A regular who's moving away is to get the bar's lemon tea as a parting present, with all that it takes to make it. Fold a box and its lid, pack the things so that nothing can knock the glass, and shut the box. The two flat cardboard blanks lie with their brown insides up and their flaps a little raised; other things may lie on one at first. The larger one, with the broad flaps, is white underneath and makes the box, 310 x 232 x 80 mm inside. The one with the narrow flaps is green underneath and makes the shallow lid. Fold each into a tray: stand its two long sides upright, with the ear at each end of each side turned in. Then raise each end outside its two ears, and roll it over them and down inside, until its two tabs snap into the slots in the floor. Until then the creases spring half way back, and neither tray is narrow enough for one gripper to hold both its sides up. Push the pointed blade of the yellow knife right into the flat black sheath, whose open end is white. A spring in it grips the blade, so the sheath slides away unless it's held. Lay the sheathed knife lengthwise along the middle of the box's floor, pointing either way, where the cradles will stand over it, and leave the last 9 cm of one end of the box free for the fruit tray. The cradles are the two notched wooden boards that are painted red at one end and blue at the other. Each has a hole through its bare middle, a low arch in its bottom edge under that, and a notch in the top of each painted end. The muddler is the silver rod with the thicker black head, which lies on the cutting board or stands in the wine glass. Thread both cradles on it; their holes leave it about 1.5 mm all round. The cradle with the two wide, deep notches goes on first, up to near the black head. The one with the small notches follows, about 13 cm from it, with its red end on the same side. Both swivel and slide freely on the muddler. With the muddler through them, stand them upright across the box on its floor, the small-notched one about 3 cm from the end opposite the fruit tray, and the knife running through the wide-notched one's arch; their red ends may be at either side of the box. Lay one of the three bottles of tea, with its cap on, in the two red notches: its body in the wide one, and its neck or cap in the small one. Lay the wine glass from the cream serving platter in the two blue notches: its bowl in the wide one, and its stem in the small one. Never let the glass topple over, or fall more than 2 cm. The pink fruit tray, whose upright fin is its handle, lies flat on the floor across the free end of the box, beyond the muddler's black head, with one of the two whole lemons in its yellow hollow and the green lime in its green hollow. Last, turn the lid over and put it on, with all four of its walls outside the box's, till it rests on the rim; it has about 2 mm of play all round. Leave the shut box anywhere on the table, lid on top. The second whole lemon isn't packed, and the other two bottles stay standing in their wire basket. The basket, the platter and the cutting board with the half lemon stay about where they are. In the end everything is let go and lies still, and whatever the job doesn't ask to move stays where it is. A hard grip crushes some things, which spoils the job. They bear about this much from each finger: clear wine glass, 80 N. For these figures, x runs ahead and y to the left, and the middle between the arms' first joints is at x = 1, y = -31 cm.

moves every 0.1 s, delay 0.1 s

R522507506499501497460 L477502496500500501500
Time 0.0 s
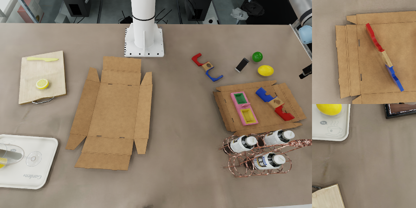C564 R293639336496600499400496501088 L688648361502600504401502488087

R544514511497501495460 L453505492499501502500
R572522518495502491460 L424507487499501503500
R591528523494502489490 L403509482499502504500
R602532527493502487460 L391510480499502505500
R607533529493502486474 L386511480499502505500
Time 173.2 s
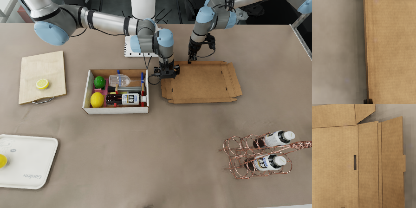C564 R523696387514599501401514497081 L559693418501600493504493400004

R513486481500500500500
R503490475
R495494463500500503500
R491496452500500503500
R493499436500500504500
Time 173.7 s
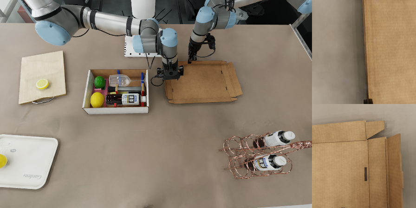C564 R526692381514599500401514497081 L559693418501600493504493400004

R498500424500500504500
R502501415500500504500
R505501411500500504500
R509502419500500504500
R511503428500500504500
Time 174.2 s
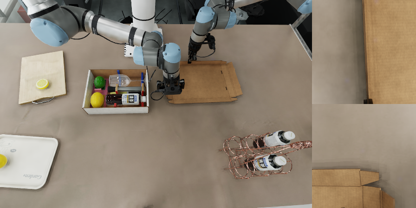C564 R525693358510600500401510497081 L559693418500600493504493400004

R518505445500500506500
R524508459500500507500
R528511473500500508500
R531514484500500508500
R524517493500500506500
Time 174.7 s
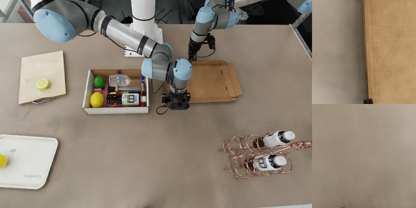C564 R530695342503600500400503497081 L559693418500600493504493400004

R517519500500500504500
R509517508
R503514513
R501508516
R500504518
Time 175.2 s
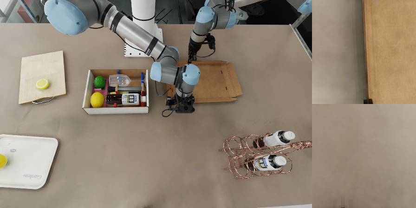C564 R535700342499600500400499497081 L559693418500600493504493400004

R499499516
R499495514
R499491514
R500490517
R500491520
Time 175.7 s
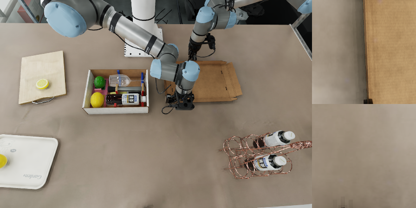C564 R535699345499600499400499497081 L559693418501600493504493400004

R500493523
R500496522500504499500
R500498519500508499500
R501500518500518498500
R502501517500526498500
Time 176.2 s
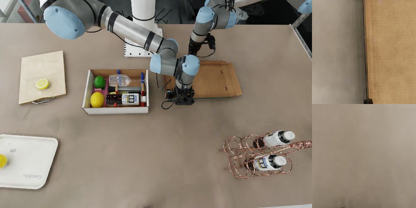C564 R535697350500600499400500500081 L559693418501600493504493400004

R502501516500531497500
R503501516500533497500
R502501513500527498500
R502501510500521498500
R501501503500508499500
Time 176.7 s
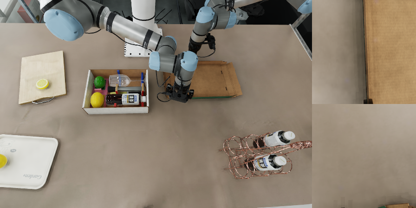C564 R535697354502600499404502529081 L559693418501600493504493400004

R500502496501498500500
R499503486501485501500
R498503477501475502500
R498502471501469502500
R498501469500466502500
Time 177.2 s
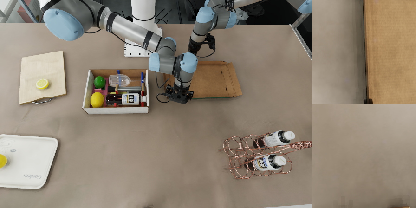C564 R535698352502600499403502525081 L559693418500600493504493400004

R496501473500471502500
R494501478500477502500
R485502485500485501500
R476503492500492501500
R465504496500497500500
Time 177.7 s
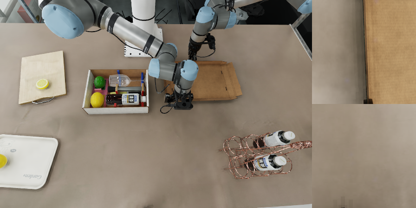C564 R533698344500600500400500498081 L559693418500600493504493400004

R455506498
R464504499
R475503500
R486501500
R493501500
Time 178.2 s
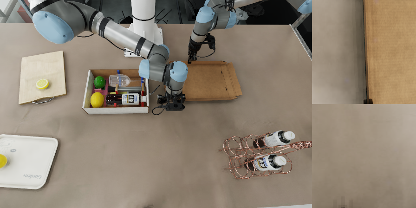C564 R523699343500600500400500496081 L559693418500600493504493400004

R497500500
hold
hold
hold
hold
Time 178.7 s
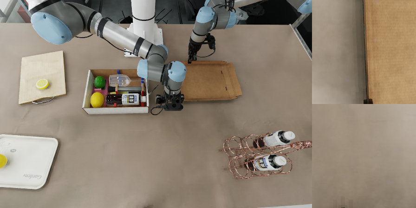C564 R522699343500600500400500496081 L559693418501600493504493400004

hold
R503499510500512499500
R505497519500522498500
R505495526500531495500
R505495532499535492500
R505496534498539491500
R505496536497541490500
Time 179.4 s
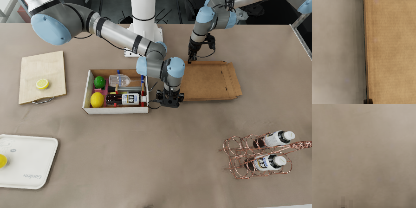C564 R522698348503600499402503519081 L559693418501600493504493400004

R506498533498539493500
R506499529499537496500
R506498522502534502500
R506497517505531507500
R506495515511531513500
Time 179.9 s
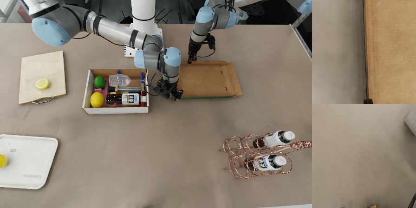C564 R524697357506600495419508558081 L559693418501600493504493400004

R508492514516530517500
R510491514520534518500
R511489513521537517500
R513490513518540513500
R514491512515542509500
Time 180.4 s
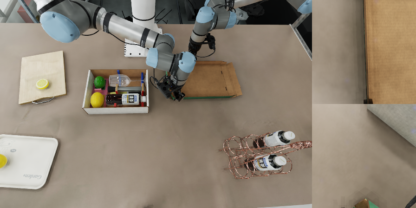C564 R525696360492599511441486579081 L559693418501600493504493400004

R516493512511544505500
R517495512508545503500
R517497509504542501500
R516498507501538500500
R514500504495532499500
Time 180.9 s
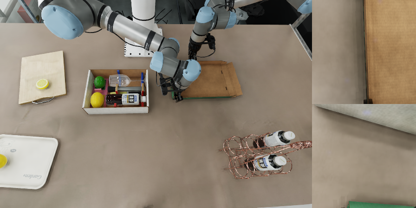C564 R530694363495597525482474595081 L559693418501600493504493400004

R511503502491527499500
R509506501483520500500
R507509501476516501500
R505508500470511502500
R503506500466509503500
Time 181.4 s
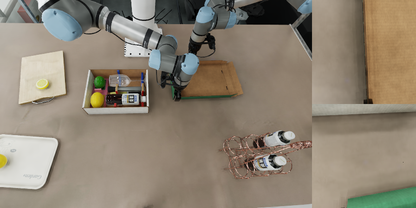C564 R533695363501599511510489599081 L559693418501600493504493400004

R500501501465506504500
R499494502465504505500
R498493502472507505500
R496493503478510504500
R492496503487520503500
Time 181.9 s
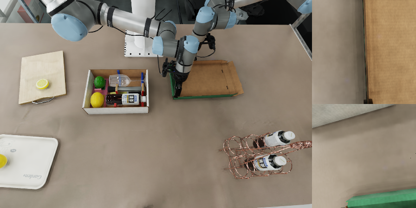C564 R533694362496598479515521597081 L559693418500600493504493400004

R489499504494530501500
R484502505499543500500
R482502506502554498500
R480504508506560495500
R479505509509563492500
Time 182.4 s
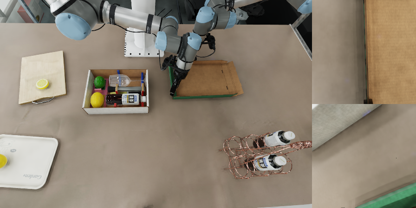C564 R530694364487596476547527584081 L559693418500600493504493400004

R481506511511563489500
R482507513511562486500
R485507515509559484500
R488507516507556484500
R490506514505546486500
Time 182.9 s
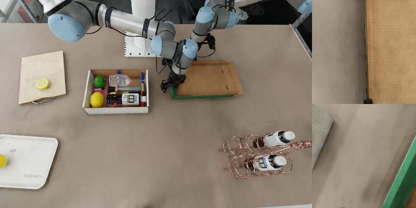C564 R524696367490599495591512540081 L559693418501600493504493400004

R492504512504537489500
R495503507502523493500
R497502504501512497500
R498502501500506499500
hold
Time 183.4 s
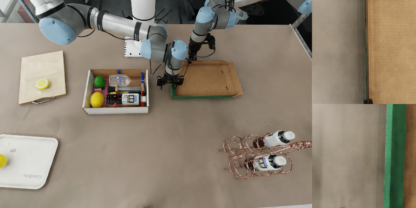C564 R523697370499600500600501507081 L559693418501600493504493400004

hold
hold
hold
R500501500500500500460
R502501500500500500460
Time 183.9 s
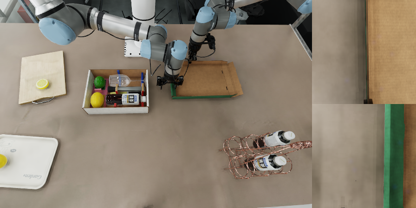C564 R523697370499600500600501505081 L559693418501600493504493400004

R506500500500500500460
R511499500
R512499500500500501460
R512499500500500501473
R513498501500500500482
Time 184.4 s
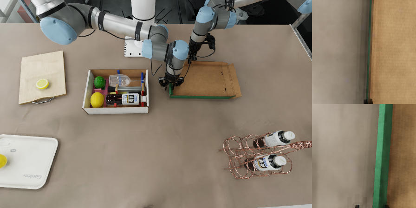C564 R525697370500600500600500505041 L559693418500600493504493400004

R515497502500500500482
R513500502500500500495
R513501503
R509504503
R506507503
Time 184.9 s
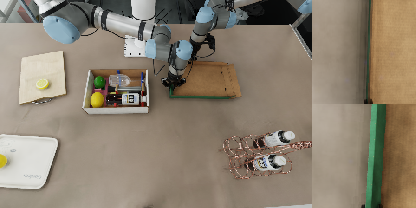C564 R528696370499600500600501505023 L559693418501600493504493400004

R503506503
R502505503
R501503503
R502502503
R502502503
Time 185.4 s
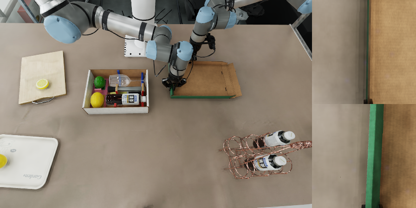C564 R528698370499600500600501505023 L559693418501600493504493400004

R502501503
R502501503
R502501503
R502501503
R502500503
R501499502500500500478 L501500500500500500532
R500499502500500500478 L501499500500500500532
R501499502500500500478 L501495500500500500532
R501499502 L500491500500500500532
R501500502500500500491 L502475500500501500522
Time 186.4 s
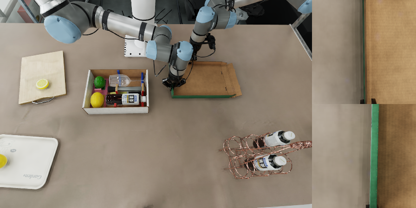C564 R528698370499600500600501505010 L559693418500600493504493400021

R500500501500500500491 L503460500501502499507
R500500501500500500491 L512450501502508498500
L521445503503514497500
L540459506506528494500
L557475509508540492500
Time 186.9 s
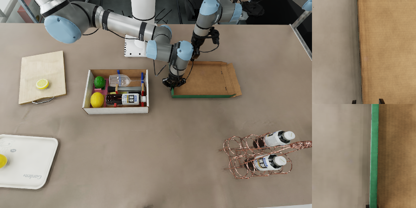C564 R529698371499600500600501505010 L562681418501600494498494400036

L575488511511552490500
L587496513513561488500
L593498514514565488500
L596498514515567487500
L595498514515567487500
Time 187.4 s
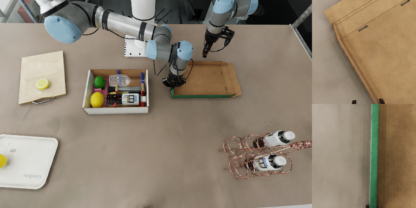C564 R528698371499600500600501505010 L583677421511599501447507416036

L594497513515566487500
L589497513514562488500
L585496511513559489500
L569497509511549491500
L556497508509540493500
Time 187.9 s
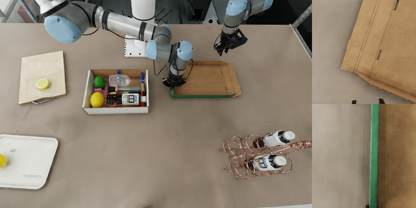C564 R528698371499600500600501505010 L611676424526597503409525469036

L535498505506525495500
L518499503503513497500
L508500502502506499500
L503500501
hold
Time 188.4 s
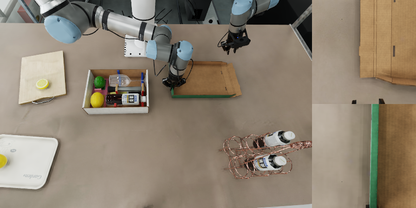C564 R528698371499600500600501505010 L621676426531595501405531495036

hold
hold
L504520503
L507539504500501500500
L508551505
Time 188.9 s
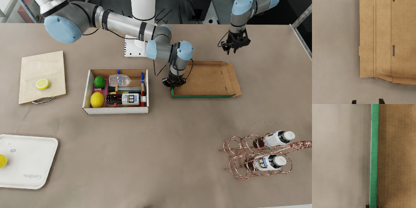C564 R528698371499600500600501505010 L622678426531595502405531495036

L507557504
L506546501500502500500
L504533498
L501520488
L499511478
